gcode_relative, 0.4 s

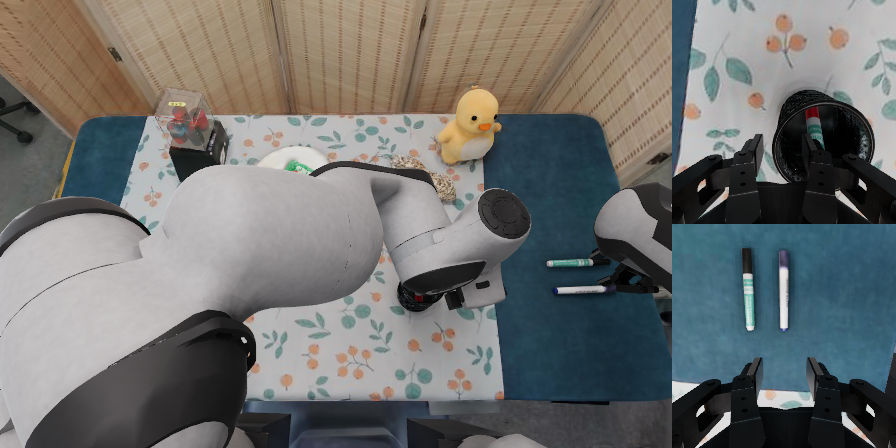R 360 -445 186, 0 0 -100, -100 -6 0, 40. L 354 -171 104, 2 0 -100, -25 97 0, 36. Camera 141 24 861, 40 2 -92, 3 -100 -1

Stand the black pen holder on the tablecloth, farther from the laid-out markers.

T1 G91 G1 X0.0 Y0.0 Z0.0 A0.0 B0.0 C0.0 S39.7
T2 G91 G1 X0.4 Y0.0 Z0.5 A-0.1 B-0.3 C-0.1 S35.9
